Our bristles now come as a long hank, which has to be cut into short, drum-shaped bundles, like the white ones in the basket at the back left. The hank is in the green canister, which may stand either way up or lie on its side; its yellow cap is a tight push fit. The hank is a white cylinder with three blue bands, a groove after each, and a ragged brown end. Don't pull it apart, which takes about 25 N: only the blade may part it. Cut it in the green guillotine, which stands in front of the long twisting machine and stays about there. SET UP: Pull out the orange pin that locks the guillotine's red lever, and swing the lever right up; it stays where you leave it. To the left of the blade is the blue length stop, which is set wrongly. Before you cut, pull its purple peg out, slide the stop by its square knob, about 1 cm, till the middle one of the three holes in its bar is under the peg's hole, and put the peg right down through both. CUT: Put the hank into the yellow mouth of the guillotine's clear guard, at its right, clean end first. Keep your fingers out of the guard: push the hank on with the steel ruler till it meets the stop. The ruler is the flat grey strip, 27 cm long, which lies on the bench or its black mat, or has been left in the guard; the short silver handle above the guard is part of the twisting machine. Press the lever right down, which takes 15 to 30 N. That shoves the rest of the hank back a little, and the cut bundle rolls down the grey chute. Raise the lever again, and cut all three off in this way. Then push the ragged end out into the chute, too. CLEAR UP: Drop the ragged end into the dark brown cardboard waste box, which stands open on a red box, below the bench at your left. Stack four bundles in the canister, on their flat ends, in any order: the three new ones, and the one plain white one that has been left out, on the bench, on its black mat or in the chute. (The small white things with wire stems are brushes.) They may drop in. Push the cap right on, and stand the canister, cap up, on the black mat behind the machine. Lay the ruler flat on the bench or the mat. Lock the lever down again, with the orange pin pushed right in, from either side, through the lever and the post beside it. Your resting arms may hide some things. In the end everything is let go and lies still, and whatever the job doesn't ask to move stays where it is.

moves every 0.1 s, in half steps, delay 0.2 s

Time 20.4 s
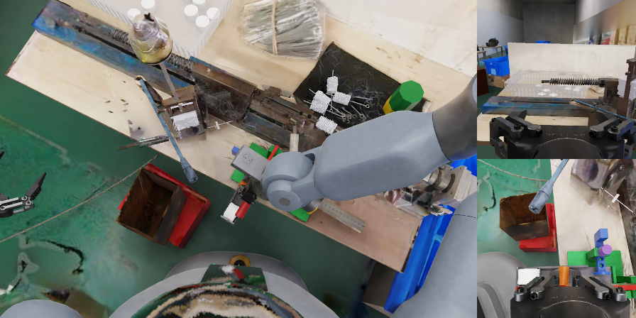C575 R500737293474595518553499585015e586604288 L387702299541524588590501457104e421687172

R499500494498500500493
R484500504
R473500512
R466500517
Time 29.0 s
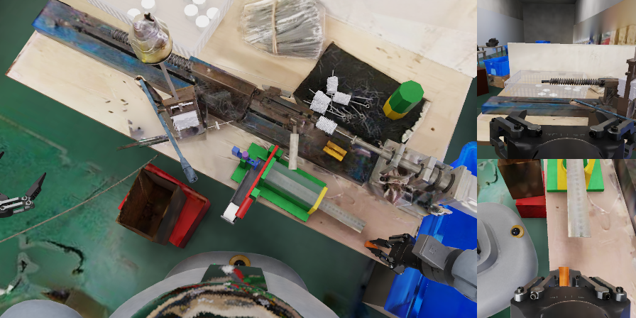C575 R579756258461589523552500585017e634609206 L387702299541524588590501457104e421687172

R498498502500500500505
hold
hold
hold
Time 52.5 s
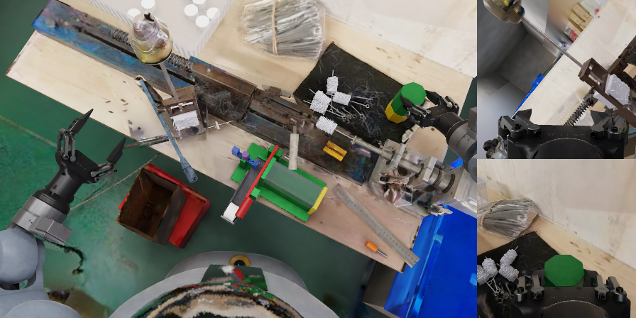C575 R606724349477559578596500528058e628607240 L436688314547511588547581465091e417677161

R490434497491484511490 L540482511516508514495e465490507
R494410503494484513490e514486438 L553482507518510516500
R502434512499492506490e509496459 L535488503511506509500
R501438510499492506490 L533484506511506507500e473494510
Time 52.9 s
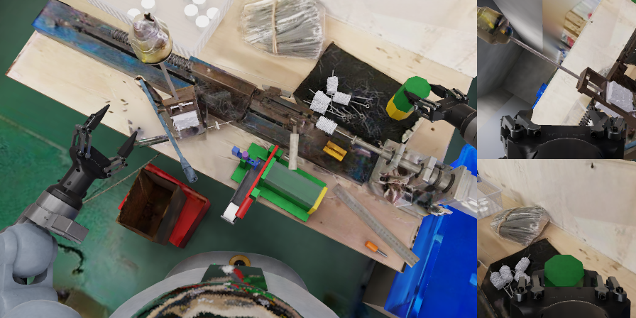C575 R603714347466562571593508537058e631603232 L444686316550507586537588471086e413676162

R492428501493486511490 L541482509516508512500e463494513
R499408504494484513490 L551484507518510516500
R494412501493482511490 L553484505520510515500
R489418493493480509490 L555482505522512515500e477506523
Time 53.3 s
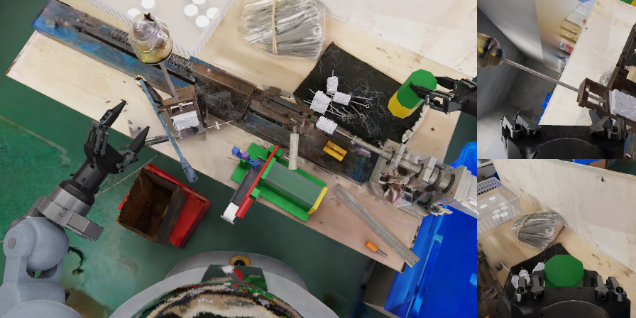C575 R601702346455563563588518545058e632601225 L451683317554503584528594479086e410677165

R487428494495484509490 L547486504518510512500e463498523
R480434488497482508490 L546494500518512514494
R469438478497478506490 L550496497520514514494
R472448484497482504490 L542496498517512510495e461498529
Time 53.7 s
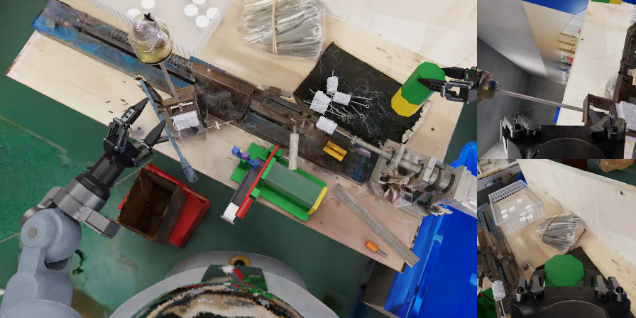C575 R597690342442563552579527555058e632599223 L461680318560497580517598491085e406678169

R465454480499482504490 L540498497517512510500e448490531
R456460470499478504490 L545504492518514514500
R454464470499478504490 L542502495516514512500
R451470468501478504490 L539502493515514510500e457494538
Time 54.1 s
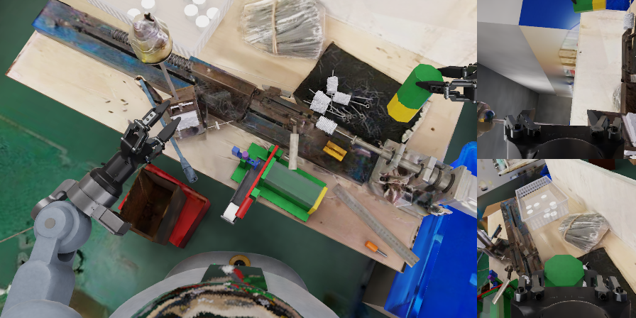C575 R589682335434563541570532565058e631597223 L470679317568492573508600504081e399678175

R447472465503478504490e502508488 L539502491517514510500e447488541
R442474459503476504490e504510485 L541508489518514512500
R440476459503476504490 L539508489518516512500
R440480457500476502490 L539508487517516510500e466494545
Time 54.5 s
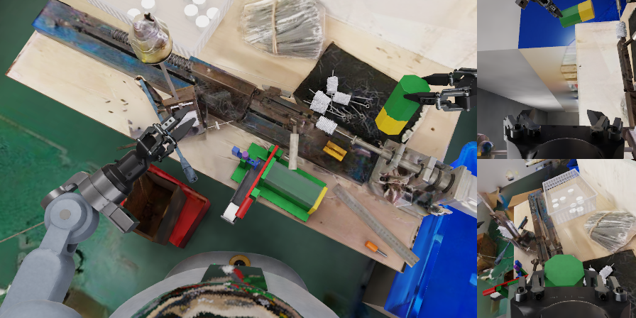C575 R579678327427561529558533574058e631596222 L478679315575489565501599516081e393678182

R440480457500478502490 L539510487517516510500e460490548
R440486457500476502490 L540514485518516512500
R440494455498476500490 L538512485518516512500
R444498459496476501490 L536512485515516510500e476496546
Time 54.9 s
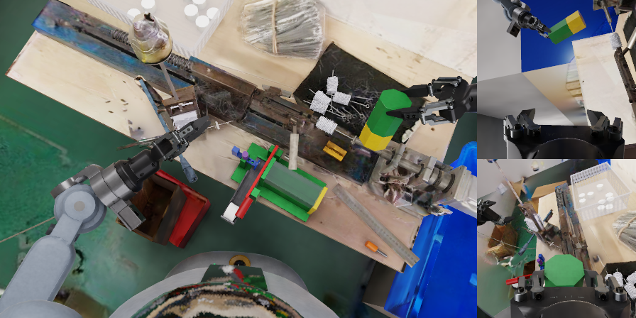C575 R568677317422561516545535582058e631596222 L486681312583487554496596529081e388678191

R444506457496476501490 L536512483517518510500e475494552
R446514459496476499490 L538514483519518510500
R448516458494478497490 L536512485517516508500
R450522460492478497490 L534512485515516510500
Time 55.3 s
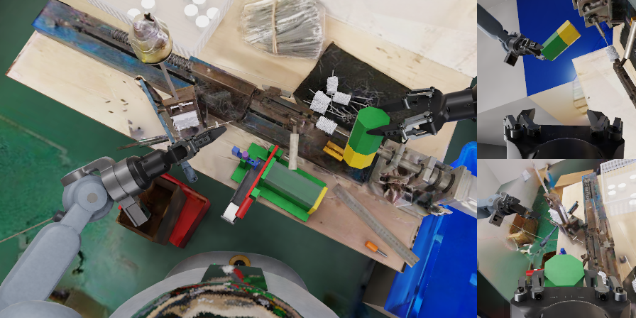C575 R557679308421562501531538587058e629593228 L494683309590487541494590542081e384678199

R450530460492478497490 L534512485515516510500e486498548
R450534458489478495490 L536510483517516510500e486496550
R450534460489478495490 L536512483517516510500
R451536462491478495490 L536510483517518510500
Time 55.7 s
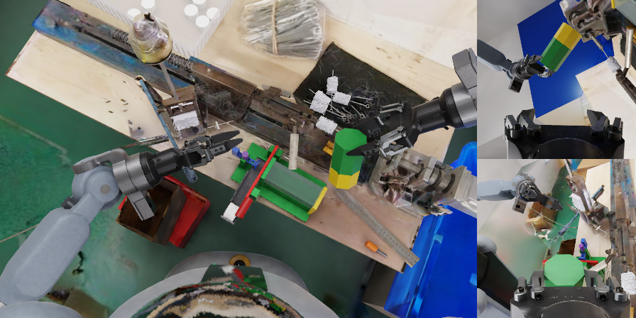C575 R548686299424564485519543588058e626590237 L501685305595489529493584553081e384679208

R450538460492478497490 L536512485517518510500
R469520476494486499490 L523508493511510507500
R487504494 L531508488513512508500
R497496506 L547514476522520511500e504502558
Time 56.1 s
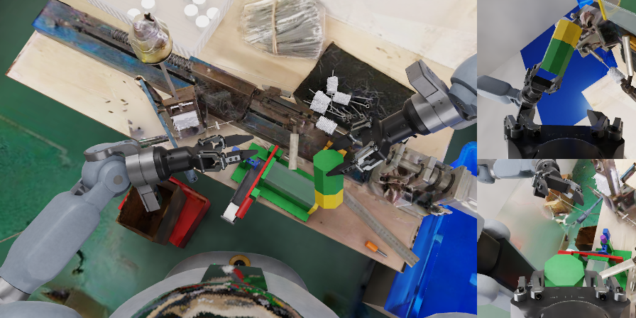C575 R540693292429564471508549587058e621588247 L507687303598492518495577563081e384680217

R497494506 L557512472526526513500e508502574
R497494506 L555518475526526515500
R498496502 L550514479524524513500
L544510480519520510500
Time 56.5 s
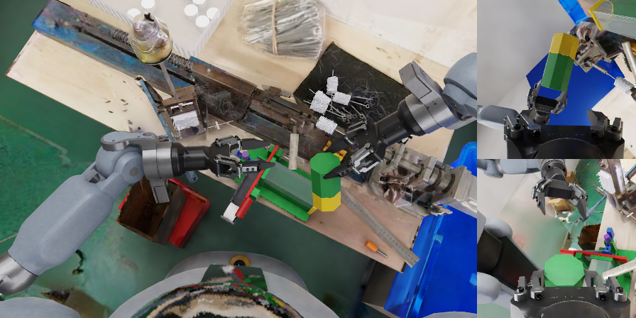C575 R539692292429564471508548587058e621588248 L518690298600501501499565576081e385681227

L534508485517516508500
L521504491509508505500
L517504494507506505500e500492528
L517506492507508505500e500490532
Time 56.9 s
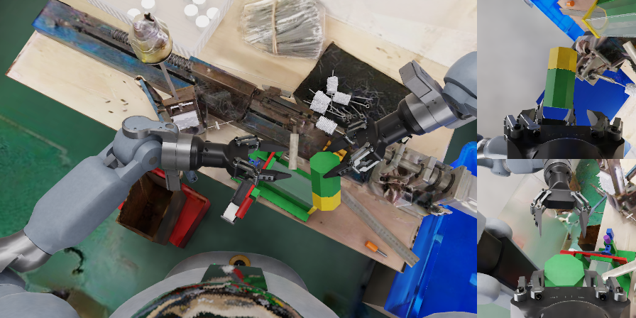C575 R539692292429564471508548587058e621588248 L525692295599507491504556583081e388682236

L517504492509508505500
L513506494508506503500
L515502494506506503500
L514502496504506503500
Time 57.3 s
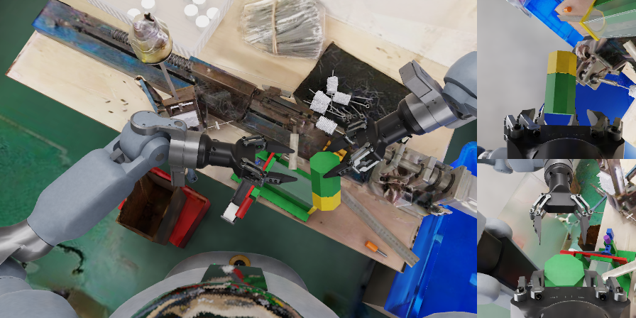C575 R539692292429564471508548587058e621588248 L528693293598511486506552585081e389681240

L513502494504506503500
L511504494504506503500e501492522
L508502497e498492516
hold
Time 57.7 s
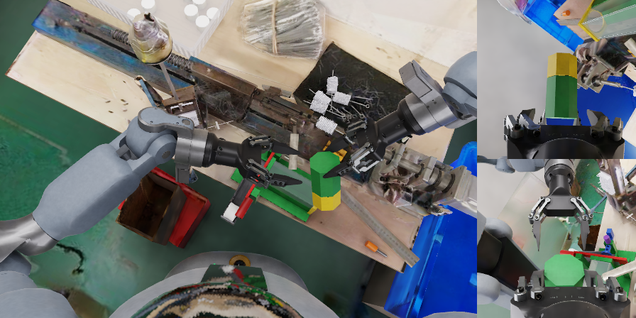C575 R539692292429564471508548587058e621588248 L530693292597514482509549587081e390681243

L498504502
hold
hold
hold
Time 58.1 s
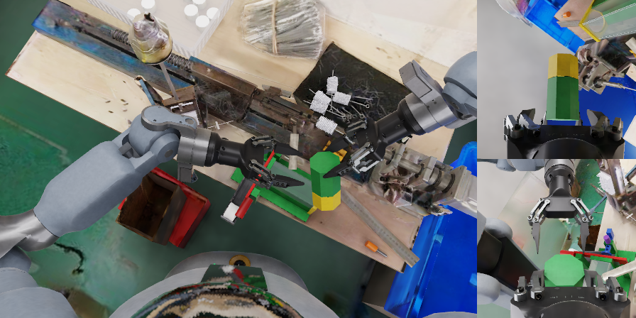C575 R539692292429564471508548587058e621588248 L531693292597514482509548587081e391680245

hold
L521508493
L543518488
L556520483
L556522484502500498500
L539514489
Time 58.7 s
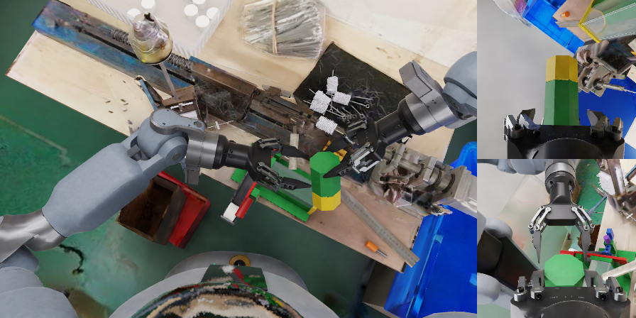C575 R539692292429564471508548587058e621588248 L537696290597514482509548587081e394682246

L525508491
L510506497500500500467
L505502495500500500467e499496506
L502500498500500500476e497496506
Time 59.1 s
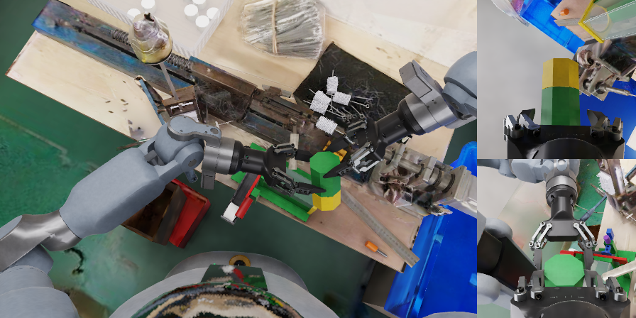C575 R539692292429564471508548587058e621588248 L543698289597514483509547588073e398685246

L500500500500500500491
L500500500500500500490
L500500500500500500490
R498500502500500500523
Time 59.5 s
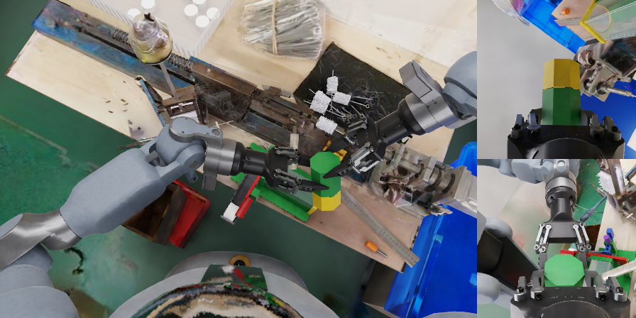C575 R539692292429564471508548587058e621588248 L543698289598514483509547588058e398685247

R498500502500500500523
R502502500500500500518
R502504500500500500505 L502494498
R502504500 L502494498
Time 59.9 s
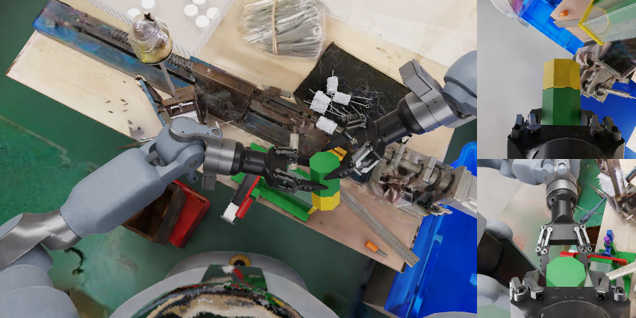C575 R539692293429564471508548587079e621588248 L543699289597515483508547588058e398685247

R502504500 L502496498
L502496498
R521484507
R538468515
R548458526 L500500502484496498490
R548458526 L501500506467494496490
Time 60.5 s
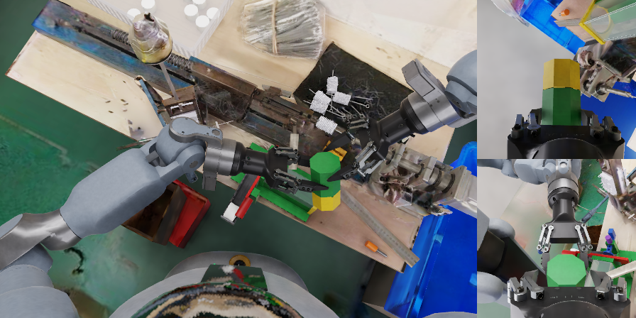C575 R542689293429563470507549587079e621588247 L543699289597514483509547588058e399685246

R540472525511506492500 L501504510463492495490
R529488524522512487500 L500504512463490495490
R520490515525514489500 L499506510461490495490e498502488
R517490510523514491500 L499506508461490495490e495498495
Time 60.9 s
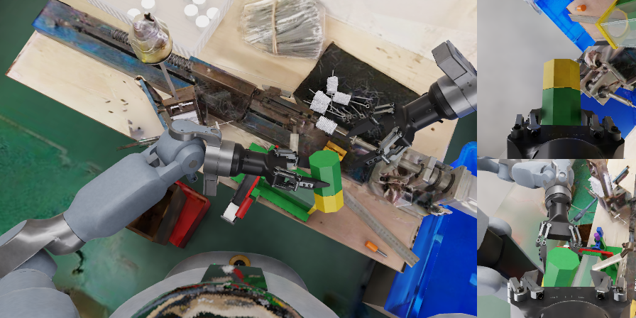C575 R551684299431570479514541590079e624587239 L543698290599506485507567574058e400687243

R518490512525514489500 L497510508463492497490
R518490514525514489500 L499508506463492497490
R505490507513506494500 L501506508463492497490
R496492501 L501502506463492495490e494496497
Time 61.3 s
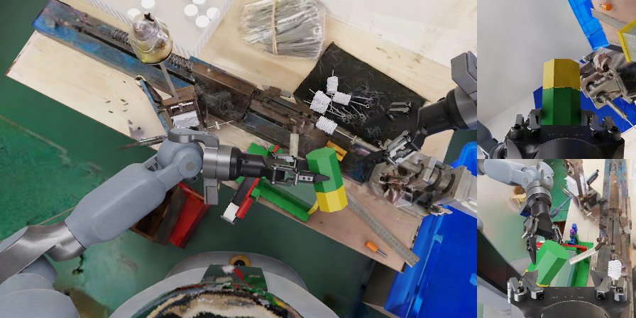C575 R556683302437578498527524593079e628588226 L543699291600500491505585552058e399688241

R496496499 L499502508461492495490e486490504
R498496500 L497508506463492497490
R498496500 L499506506463492497490
R498496500 L500504502463492495490e491496493
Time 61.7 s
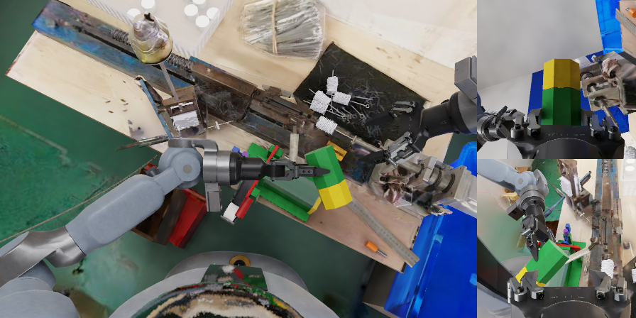C575 R556683302437578500527522594079e630590223 L543699293600494499506596528058e399688238

L503498504463492493490e488492504
L501502504463494497490
L501502504463494497490
L498500502465492495490
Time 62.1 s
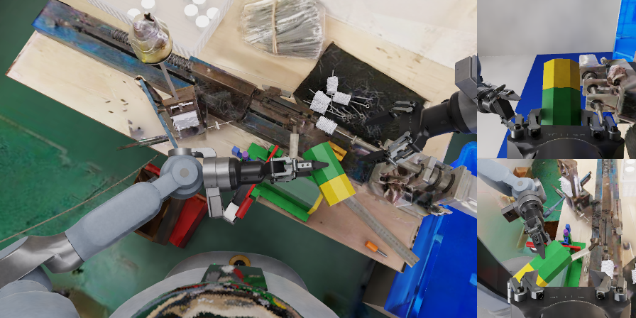C575 R556683302437578500527522594079e630590222 L543700294599492507508600500058e398688236

L501498504465492495490e493498493
L503496504463492493490e492496497
L500498502465494495490
L500502502463492495490
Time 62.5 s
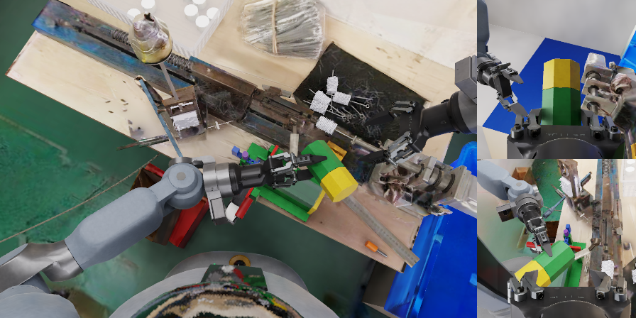C575 R556683302437578500527522594079e630590222 L543700296598491516513595473058e397689233

L500502502463492495490
L500498502465492495490
L501494504465492495490
L503494504463494493490
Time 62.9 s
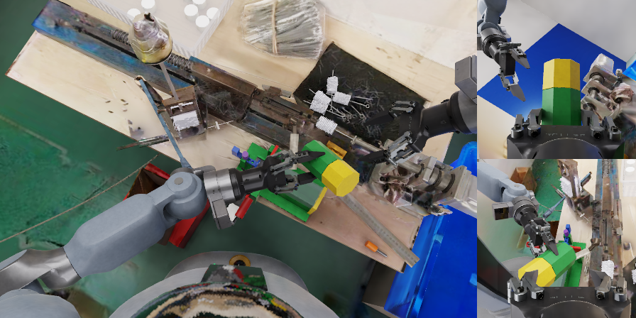C575 R556682302437578500527522594079e630590222 L543702297597493525519584450058e397689230

L503494504465494493490
L503494504465492495490
L502494502465492495490
L502490502465492493490
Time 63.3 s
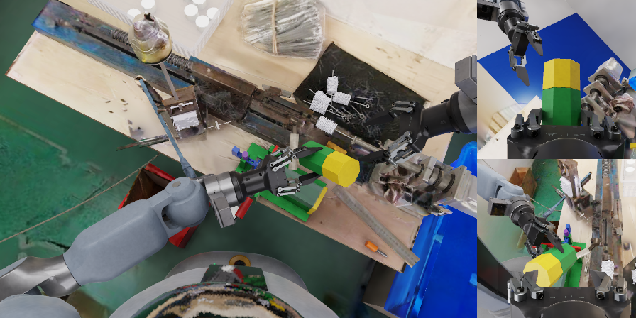C575 R556682302437578500527522594079e630590222 L542702298595498532525566430058e397689226

L503492506465492493490e514512470
L503492504465492493490e518512469
L503492506465492493490
L503492504465492493490
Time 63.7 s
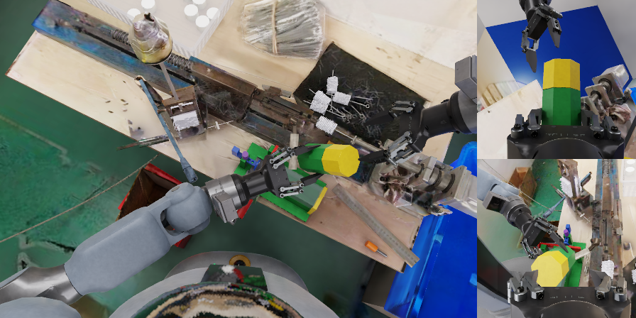C575 R556682302437578500527522594079e630590222 L543702299592504538533544416058e399691222

L503490506465492493490
L503492504465492493490
L502490502481496496490
L502490500
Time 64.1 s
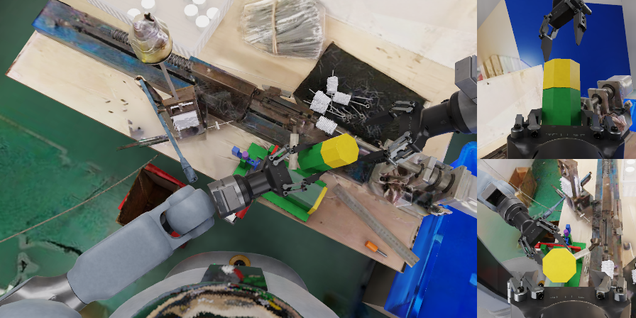C575 R556682302437578500527522594079e630590222 L543703300590512542540518410058e401692218

L502492500e507504493
L500492502e507504493
L502494500
L502494500
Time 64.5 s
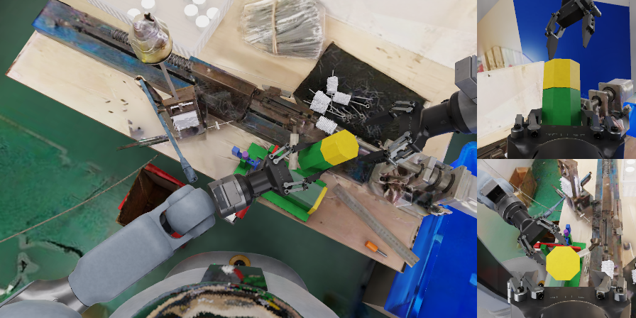C575 R556682302437578500527522594079e630590222 L543702300590512542540516410058e402693217

L502494500
L502494500
L502496500
hold
hold
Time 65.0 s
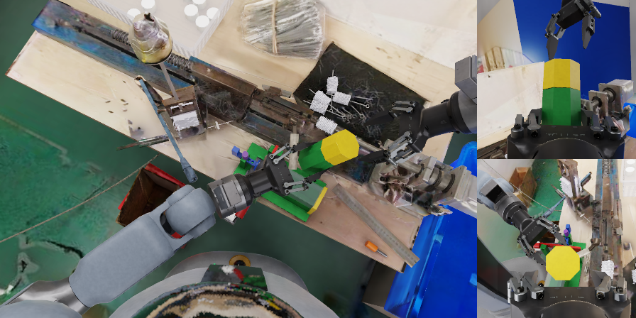C575 R556682302437578500527522594079e630590223 L543702300590512542540516410058e403693216

hold
R486514500
R472528500
R463538495
R463536495
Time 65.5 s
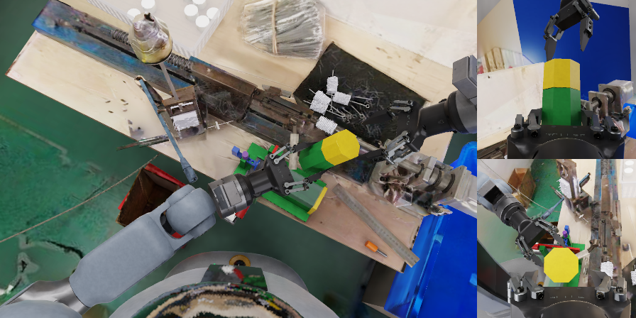C575 R553685302437578500528522594079e629589224 L543702300590512542540516410058e403693216

R473528493
R481520494
R492510499500500500468
R498504498502500500468
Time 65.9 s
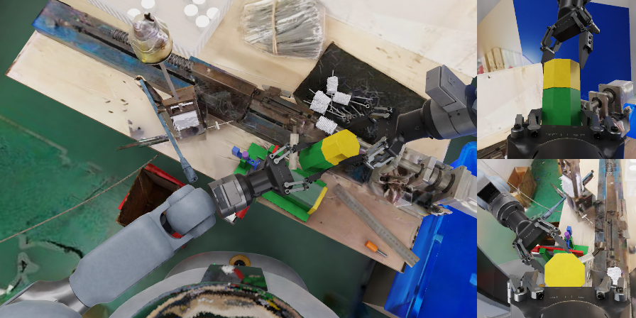C575 R548690302437578500527522594079e628589228 L543702300590512542540516410058e403693216

R500502500502500500477
R500502498500500500491
R500502498500500500490
R500502498500500500490
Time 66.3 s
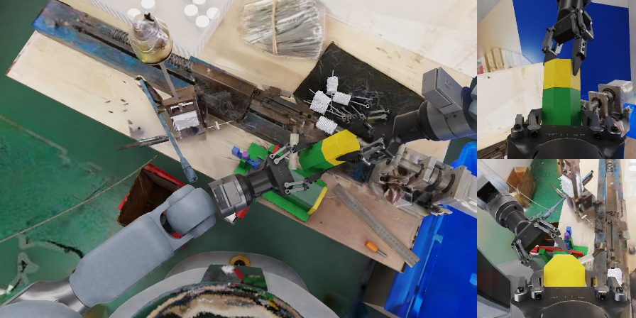C575 R548690302437578501528521594058e628589228 L543701300590512542540517410058e403693216

R504494497
R510484499
R512478500
R514478502 L496508503
R533448506 L496510503
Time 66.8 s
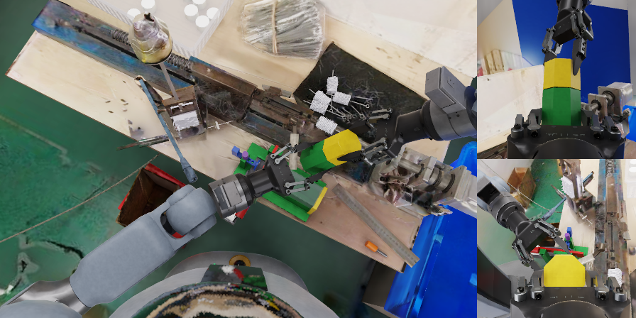C575 R548688301437578500527522594058e629589226 L544700300591510541539516410058e403693216

R550418510 L494510503
R549460534501506494490 L495508505
R543516553500512486490
R541546549498512484490
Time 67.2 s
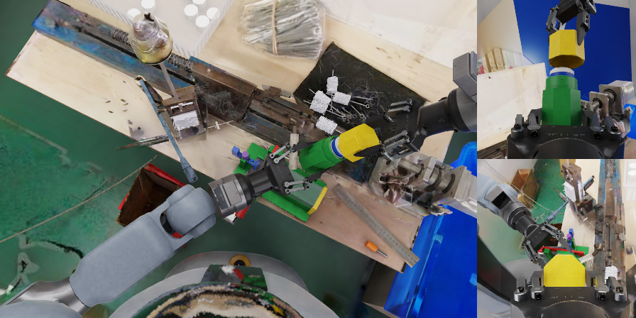C575 R556677304438578501528521594058e629588223 L543701301590512542540516410058e403693216

R529532535499508490490
R525530537499508492490
R527536549499510492490
R532544556499512490490
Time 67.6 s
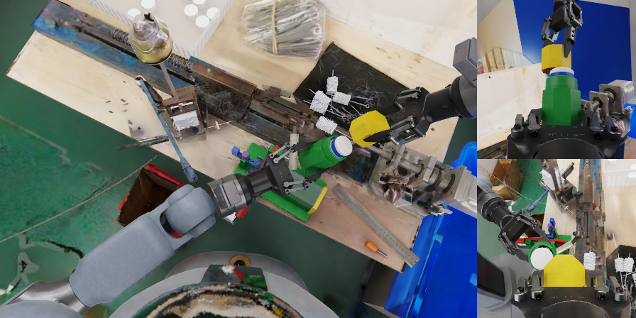C575 R561685311445583504536520591058e627585230 L543701300590512542540516410058e403693216

R523532539499508492490
R523530539499508494490
R527536551499510494490
R534546558499510492490
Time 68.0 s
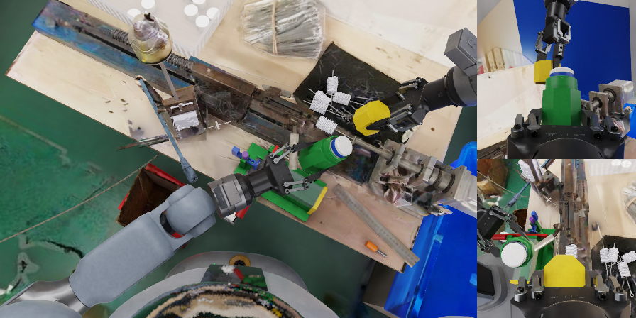C575 R566692320449586506543519588058e624584239 L543701300590512542540516410058e403693216

R524530541499506494490
R524530541499508494490
R525536551499510494490
R532546558499510492490
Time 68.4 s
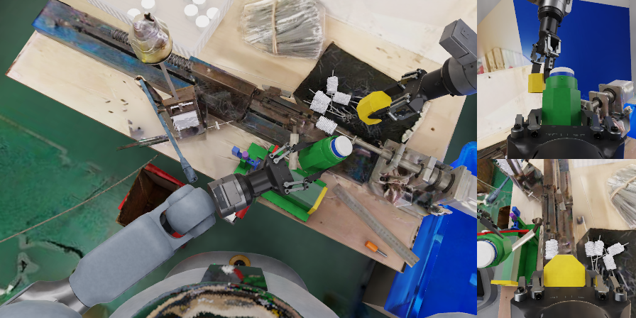C575 R570699329453588508548518586058e620586247 L543701300590512542540516410058e403693216

R524532541499508494490e490522532
R524530541499508494490e490524530
R527536551499510494490
R532544558499512492490
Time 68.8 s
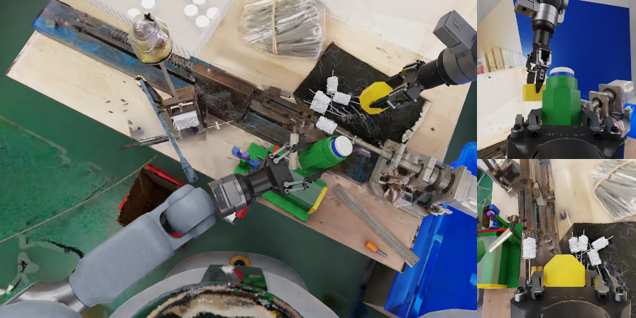C575 R575706337457590510554517583058e617589255 L543701300590512542540516410058e403693216

R524530541501508494490
R524530541501508494490
R527536551499510494490
R530544559499510492490
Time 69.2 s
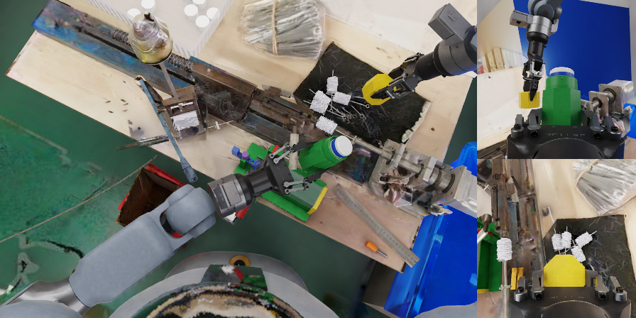C575 R579713346461591512559515579058e613594263 L543701300590512542540516410058e403693216

R526530541499508494490
R523532539499508494490
R527540549499510492490
R527548555499510490490
